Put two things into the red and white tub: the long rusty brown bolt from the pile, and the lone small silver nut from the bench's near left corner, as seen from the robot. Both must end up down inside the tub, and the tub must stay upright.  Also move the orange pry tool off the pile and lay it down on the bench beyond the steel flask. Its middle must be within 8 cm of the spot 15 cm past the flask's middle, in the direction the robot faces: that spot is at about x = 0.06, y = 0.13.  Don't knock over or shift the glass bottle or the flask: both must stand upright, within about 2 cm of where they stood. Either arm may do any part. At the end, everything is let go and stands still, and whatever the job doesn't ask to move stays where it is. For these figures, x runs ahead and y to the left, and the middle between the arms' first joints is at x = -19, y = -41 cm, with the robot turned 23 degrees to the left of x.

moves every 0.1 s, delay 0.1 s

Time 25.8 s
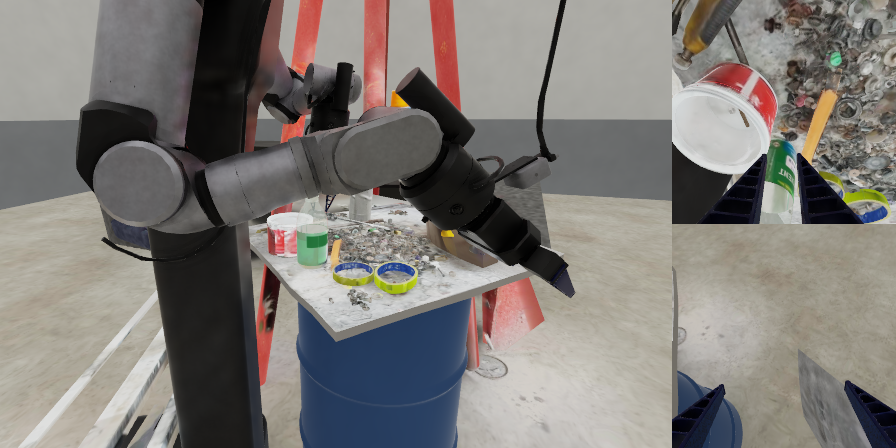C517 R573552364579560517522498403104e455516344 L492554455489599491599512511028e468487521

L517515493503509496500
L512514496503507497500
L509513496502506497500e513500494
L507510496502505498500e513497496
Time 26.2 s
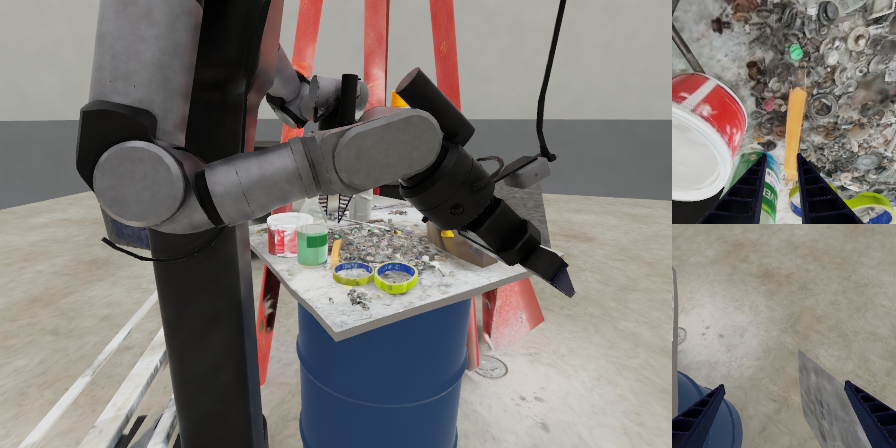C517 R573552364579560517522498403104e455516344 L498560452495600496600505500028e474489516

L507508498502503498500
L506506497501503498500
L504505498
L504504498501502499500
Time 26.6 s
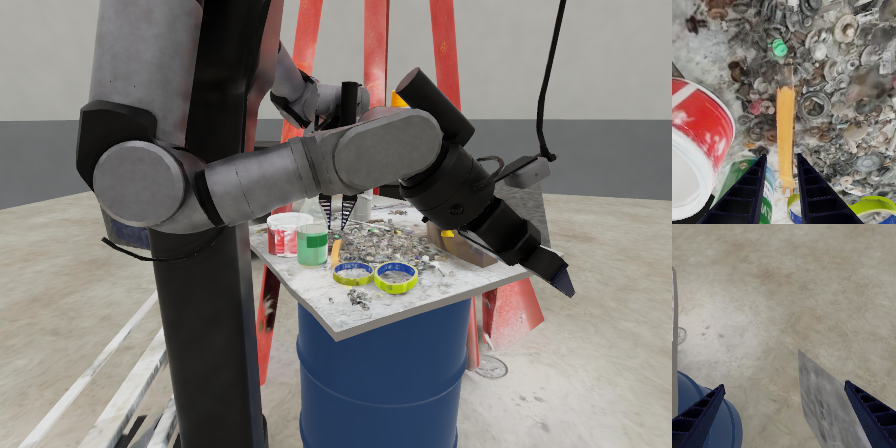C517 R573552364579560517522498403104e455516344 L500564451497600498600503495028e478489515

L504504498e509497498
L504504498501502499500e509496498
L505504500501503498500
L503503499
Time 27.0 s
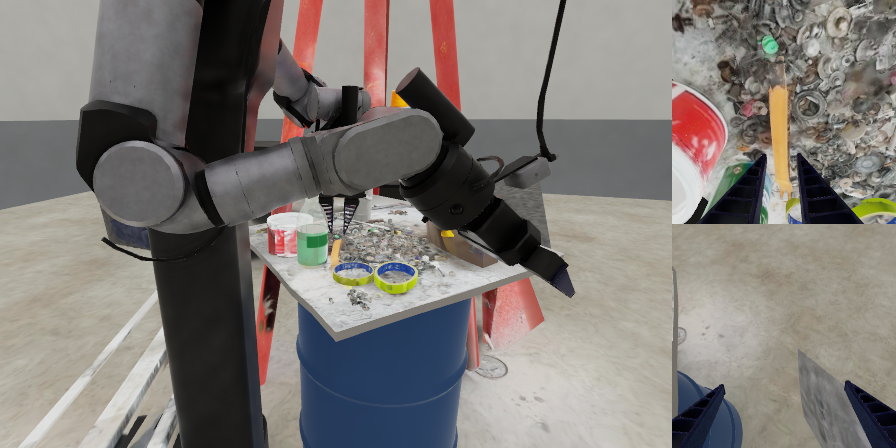C517 R573552364579560517522498403104e455516344 L502565450498600500600502492028e480489514

hold
hold
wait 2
L499506500500499500500
L498513500
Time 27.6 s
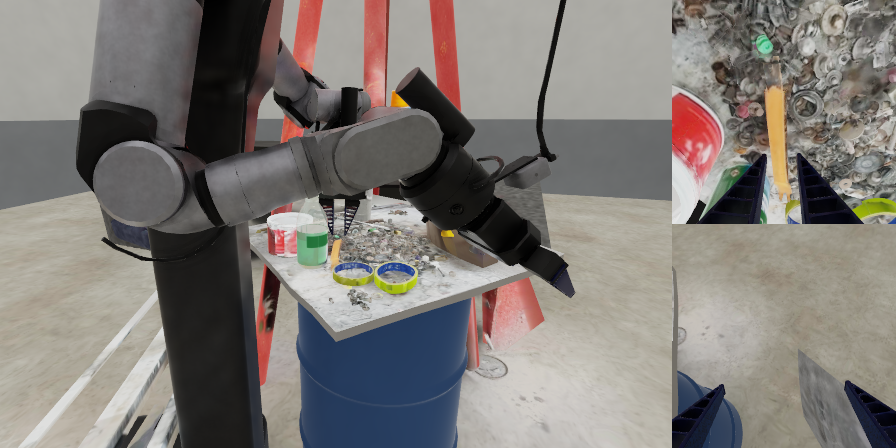C517 R573552364579560517522498403104e455516344 L502566450499600500600501491028e480489513

L495515501
L496513501500499501500
L496510501
L497508501
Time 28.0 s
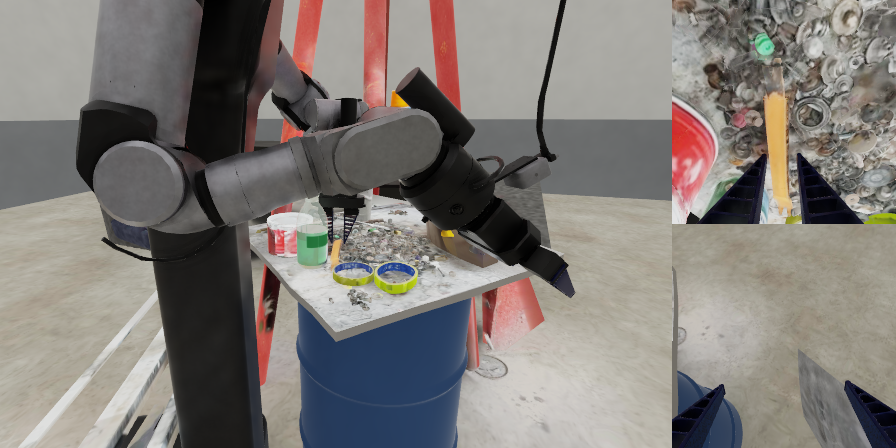C517 R573552364579560517522498403104e455516344 L502572450499600500600501492028e478491513

L498506500
L498506500
L498506500
L498506501
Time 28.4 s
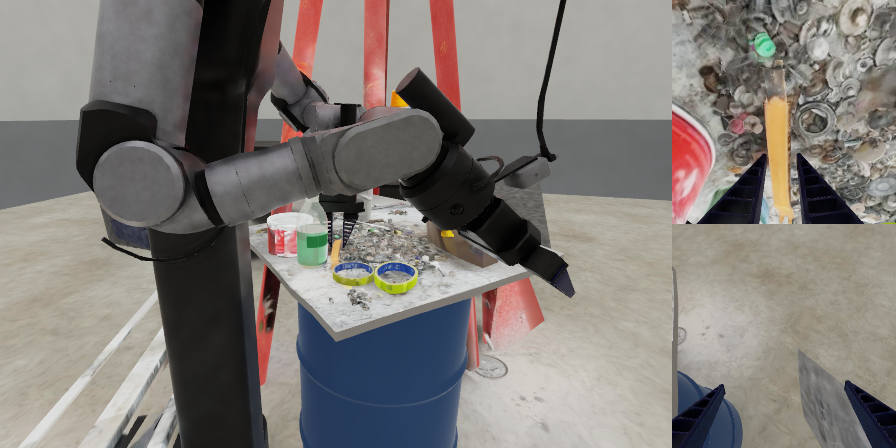C517 R573552364579560517522498403104e455516344 L501574450499600500600501492028e478492512

L499506500
L499504500501499500471
L498502500500499500471
L498501501500500501480
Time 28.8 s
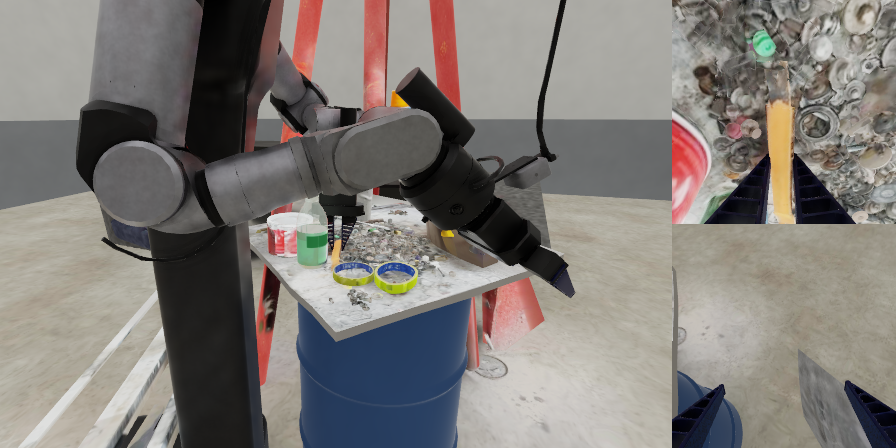C517 R573552364579560517522498403104e455516344 L501576450499600500600501493021e477493512

L498501501500500501480
L499501501500500500480
hold
hold
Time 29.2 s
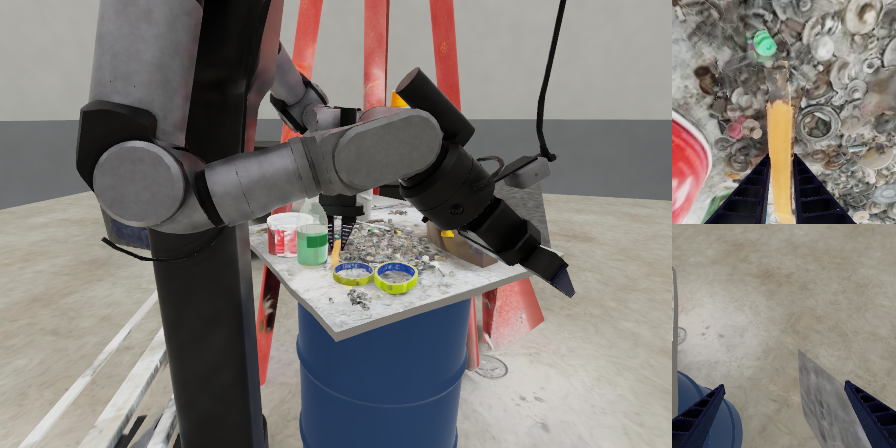C517 R573552364579560517522498403104e455516344 L501576450499600500600501492021e477493512

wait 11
L502496500500502500490
L505491500500505500490
L512478505500506500490
L517467510500504500490
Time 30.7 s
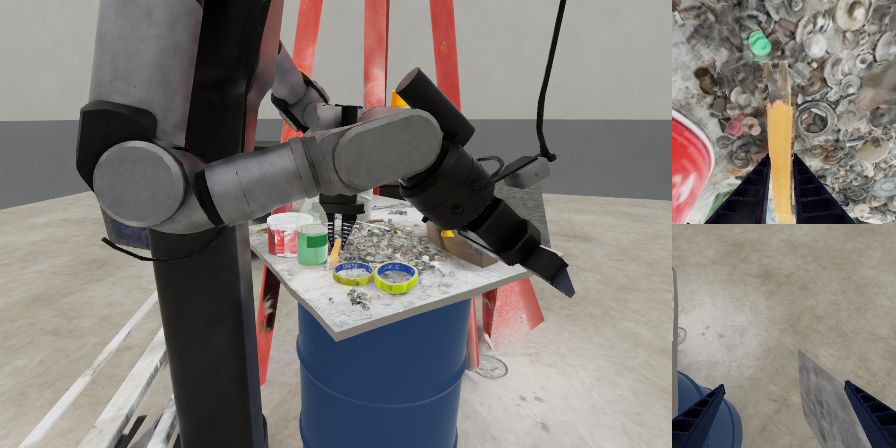C517 R573552364579560517522498403104e455516344 L502573450498600499599502488021e479491513

L524467516501510500490
L528470520501517501490
L532471523502518501490
L532472524502517501490
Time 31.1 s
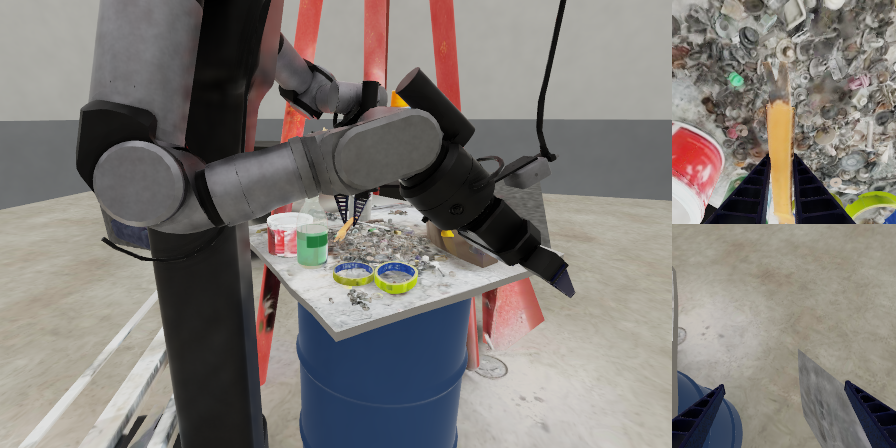C517 R573552364579560517522498403104e455516344 L510561457496600501595504469021e485481516

L532473524502517502490
L532474524502517502490
L530478523502516501490
L527483524502515501490
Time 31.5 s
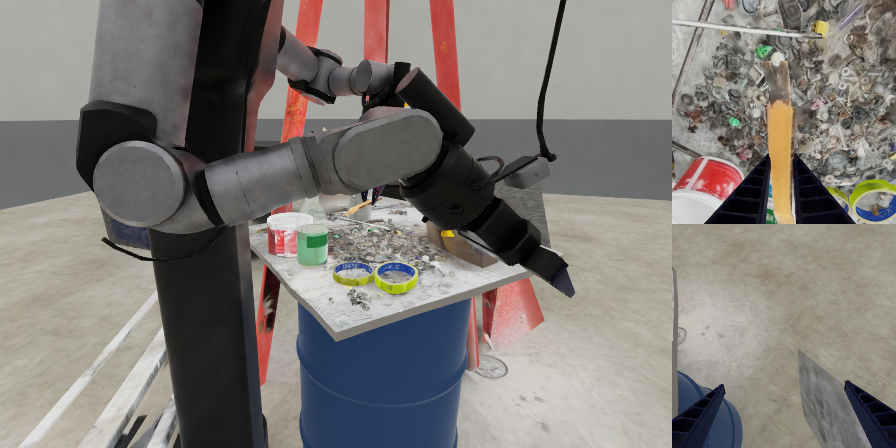C517 R573552364579560517522498403104e455516344 L522551467493600505582509444021e490472517

L519488517501510501490
L520491518501510501490
L523492523501514501490e507484500
L519493520501510500490e506484500
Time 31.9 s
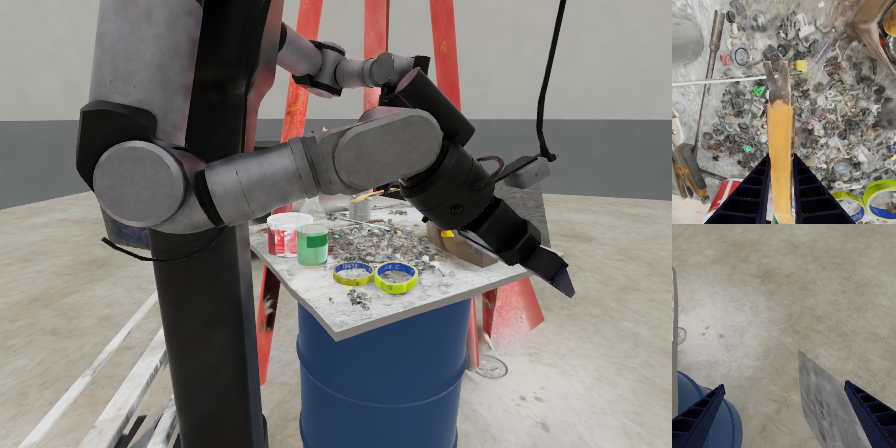C517 R573552364579560517522498403104e455516344 L531546475492599507569511429021e493468517

L520496521501510499490
L522498523501514500490
L520498521502511500490
L520498521501511500490
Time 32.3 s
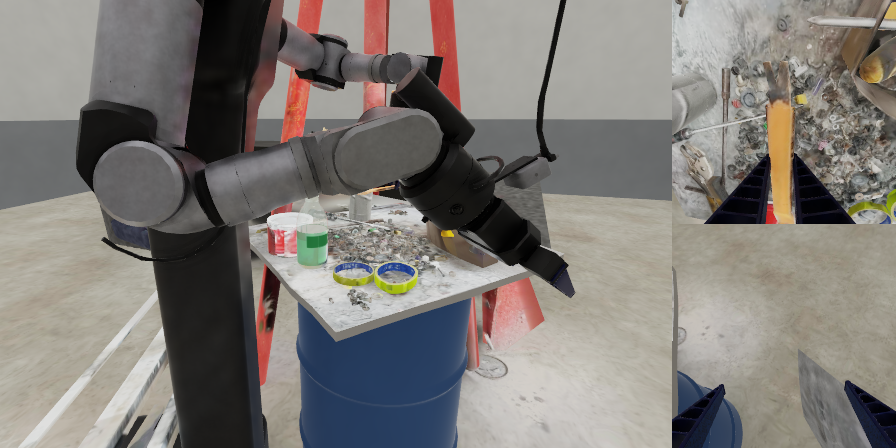C517 R573552364579560517522498403104e455516344 L539545484494599510555512417021e495464516

L522499524501513500490
L519499521501510500490
L519499520501511500490
L523499523501514500490
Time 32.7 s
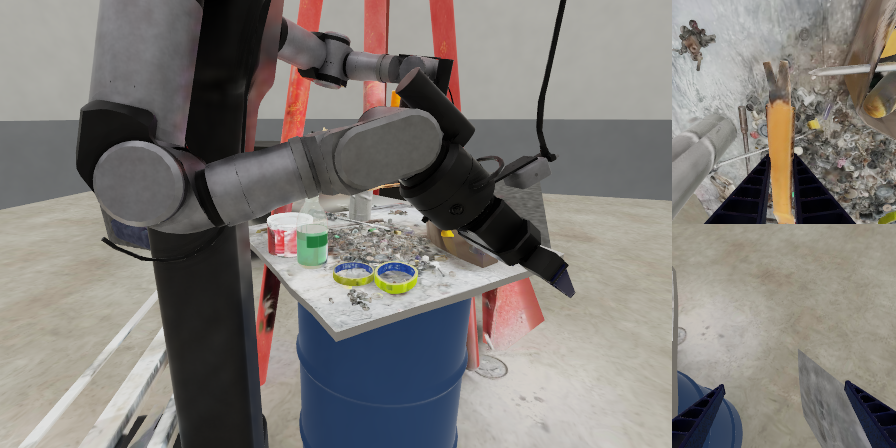C517 R573552364579560517522498403104e455516344 L547545494495599513539514409021e497463515

L520498520501511500490
L520498520501510500490
L523499524501513500490
L520499521500510500490
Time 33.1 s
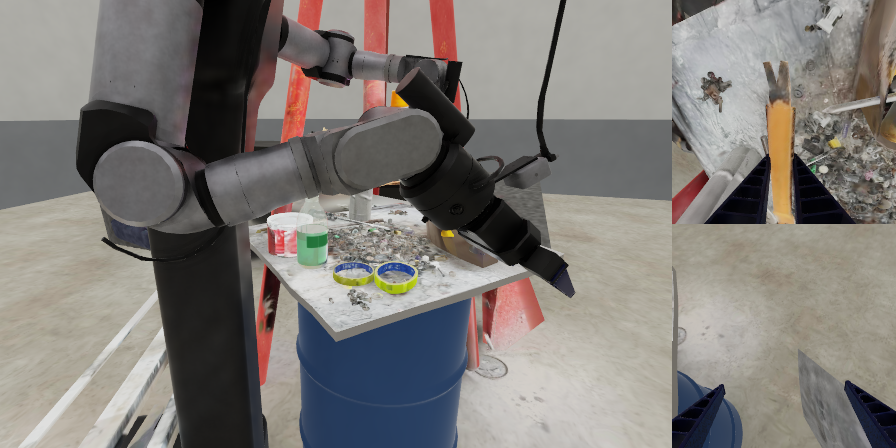C517 R573552364579560517522498403104e455516344 L555545503498599515520515403021e500462512

L519502521501512500490
L521505524501516500490
L514503516501509500490
L509511514501509500490
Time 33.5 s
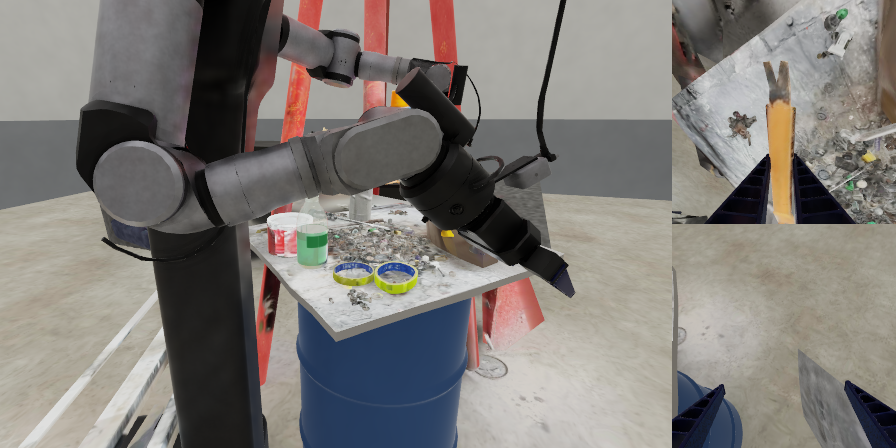C517 R573552364579560517522498403104e455516344 L563546512500599517500517401021e503463508

L510522516501517500490
L503530516501516500490
L498534512501515501490
L497527508501511501490
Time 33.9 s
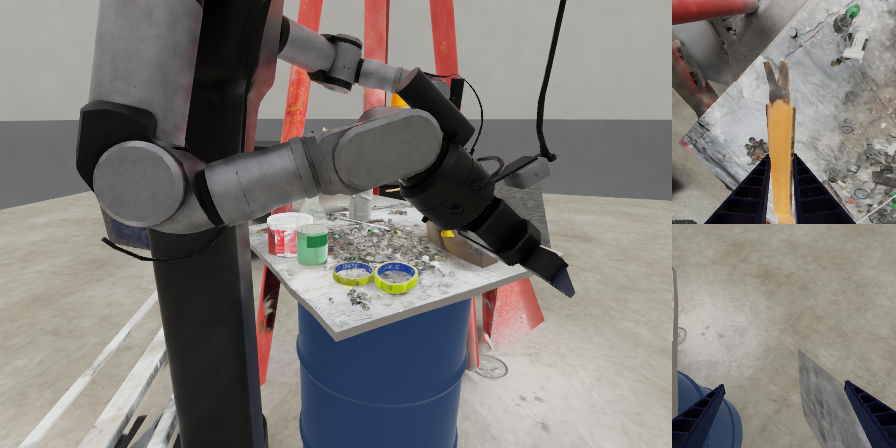C517 R573552364579560517522498403104e455516344 L566556519505598518478518404021e504466506

L497523505500506501490
L499522503500505500490
L498521502500504500490
L498517502500503500490
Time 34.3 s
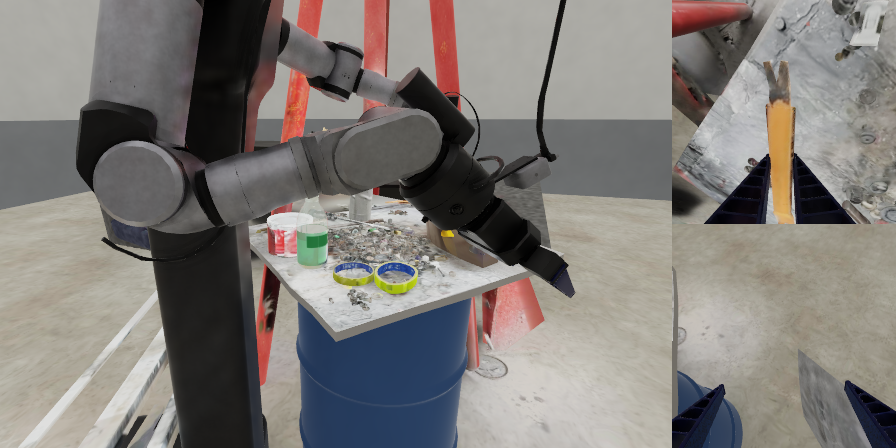C517 R573552364579560517522498403104e455516344 L566566521506598518467519407021e504472503

L499511501
L499509500
L500508500
L499508499
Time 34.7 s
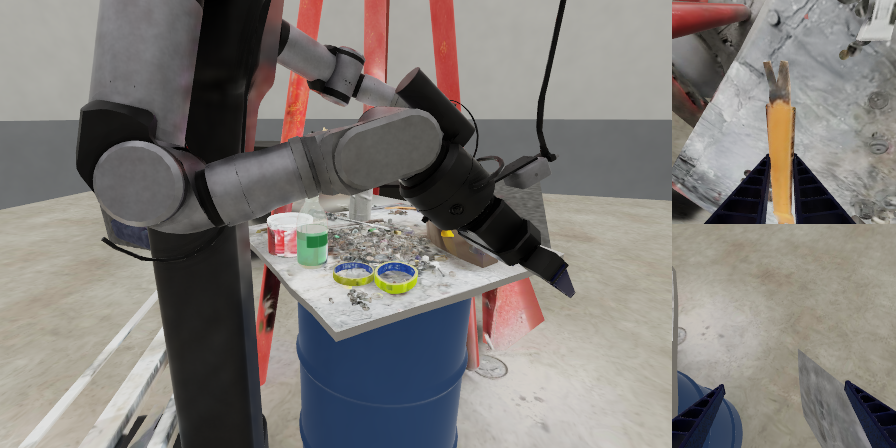C517 R573552364579560517522498403104e455516344 L565571521507598518466519408021e504474500

L500507499
L500507499
L500506499
L501505499
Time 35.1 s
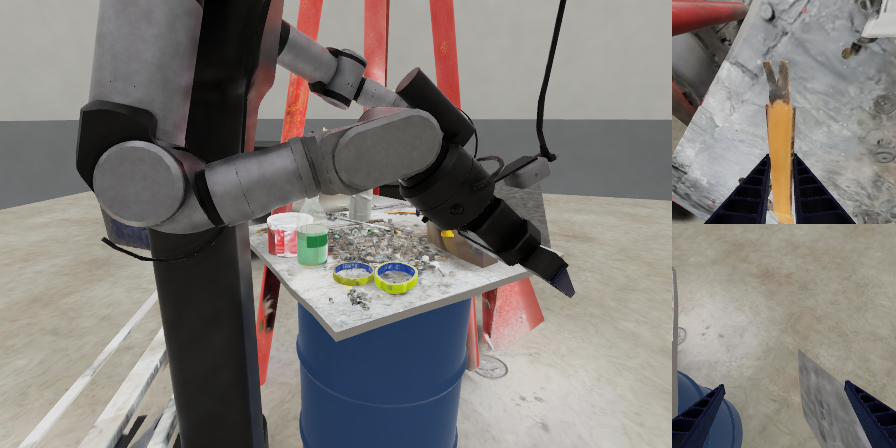C517 R573552364579560517522498403104e455516344 L565574521506598518466519408021e505476497

L501504498
L502501498
L502499498
L502499498
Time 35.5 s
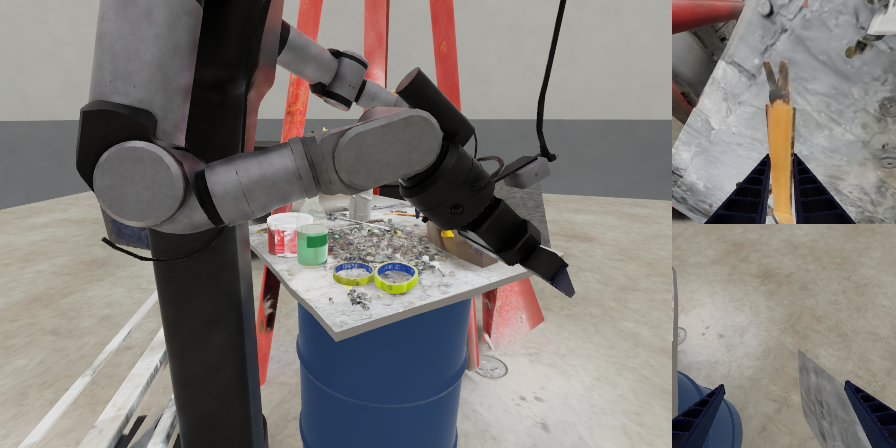C517 R573552364579560517522498403104e455516344 L565575522506598518466519408021e506477496

L501499498
L501499498
hold
hold
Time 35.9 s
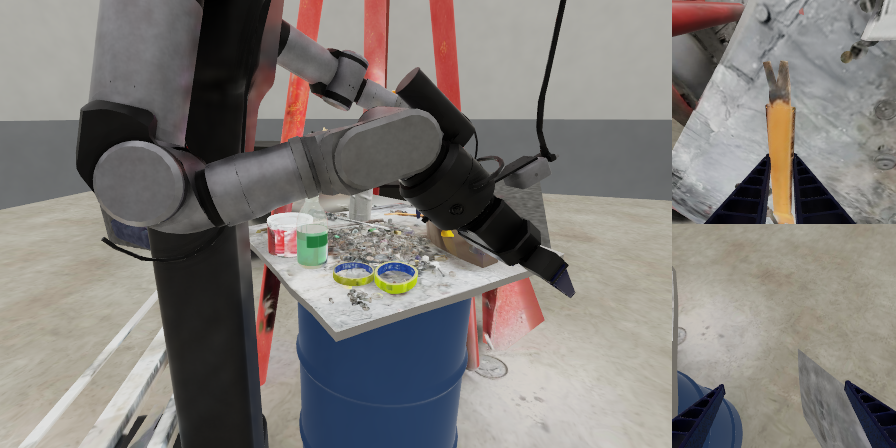C517 R573552364579560517522498403104e455516344 L565575521507598518466519408021e506477496

hold
L500500501500501501514
L500500501500501501512
L501499499500499500509e500500501
Le499500503
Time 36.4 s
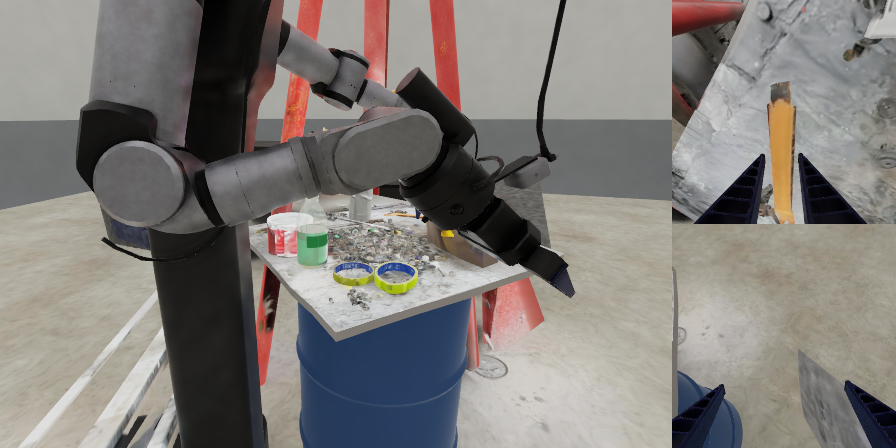C517 R573552364579560517522498403104e455516344 L565575521506598518465519408031e506477494

hold
hold
L499490499
L498479497
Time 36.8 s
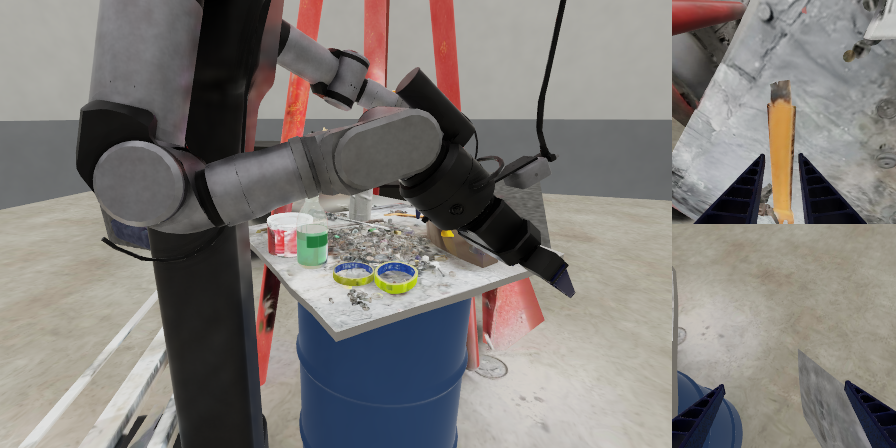C517 R573552364579560517522498403104e455516344 L565574521506598518466518408031e506476496

L495469498500502500518
L492464496500502500518
L490461497500501500510
L488461496
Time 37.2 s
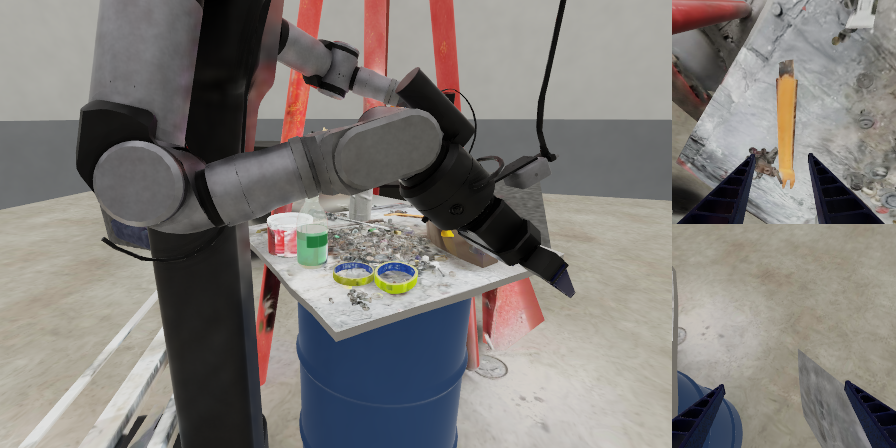C517 R573552364579560517522498403104e455516344 L562561521506598518466519408049e500468509

L488461497
L488461497
L494476497
L501492498
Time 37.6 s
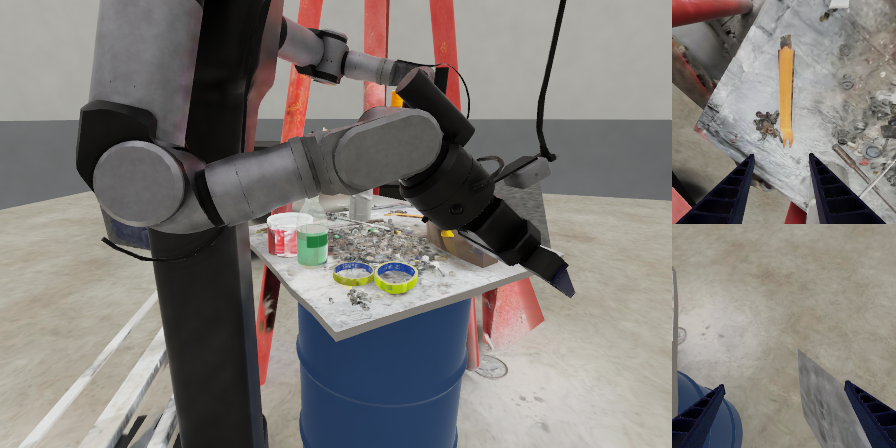C517 R573552364579560517522498403104e455516344 L557546520505598518466518408049e494460518

hold
hold
hold
hold
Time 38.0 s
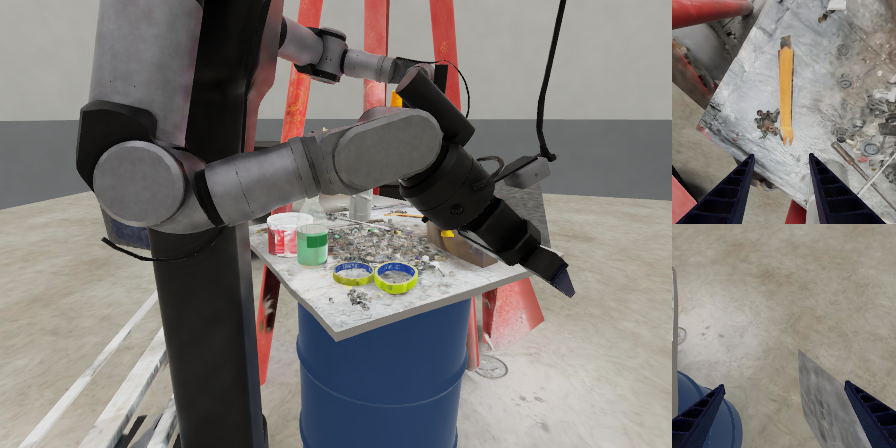C517 R573552364579560517522498403104e455516344 L557545520506598518465518408049e494459518

hold
hold
hold
hold
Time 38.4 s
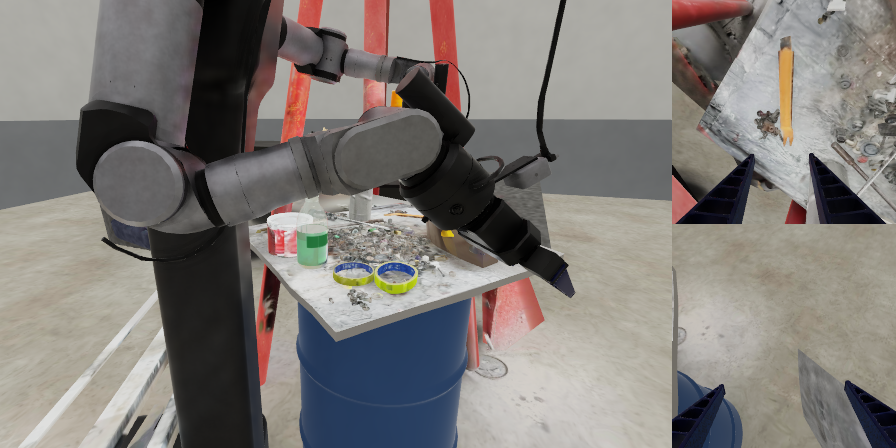C517 R573552364579560517522498403104e455516344 L557545520506598518465518408049e494459518

hold
hold
hold
hold
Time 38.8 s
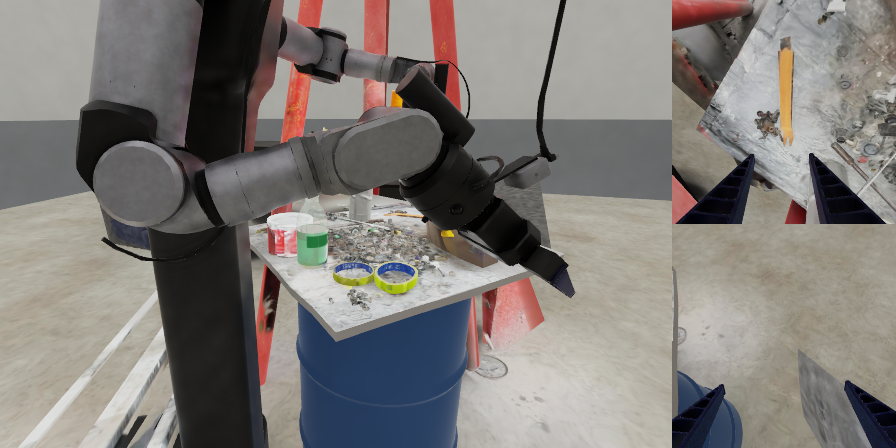C517 R573552364579560517522498403104e455516344 L557545520506598518465518408049e494459518

done
